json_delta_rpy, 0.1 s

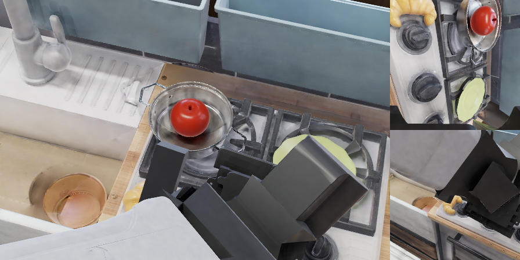R 281 -162 61, 65 5 -76, 76 -10 65, 53. Camera 5 -132 595, 54 15 -83, 28 -96 0

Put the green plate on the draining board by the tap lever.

{"arm": {"position": {"x": 1.0, "y": -0.1, "z": -1.8}, "rotation": {"roll": -0.6, "pitch": -0.2, "yaw": 0.4}, "grip": 0.71}}
